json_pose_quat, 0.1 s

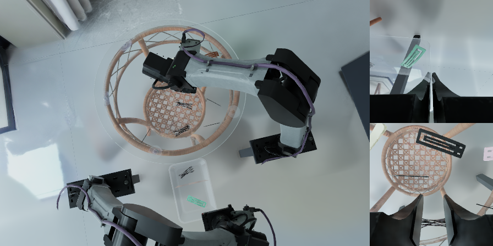R 276 -39 35, 43 -23 -87, -40 -92 4, 30. L -168 -4 -33, 14 0 -99, -99 1 -14, 2. Camera 9 27 784, 18 -4 -98, -23 -97 0
{"right": {"position": [0.276, -0.039, 0.035], "rotation": [0.070, 0.949, -0.193, 0.240], "gripper": 0.030}, "left": {"position": [-0.168, -0.004, -0.033], "rotation": [0.048, -0.703, 0.708, -0.049], "gripper": 0.002}}

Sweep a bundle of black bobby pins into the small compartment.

{"right": {"position": [0.264, -0.036, 0.027], "rotation": [0.053, 0.952, -0.201, 0.225]}, "left": {"gripper": 0.000}}
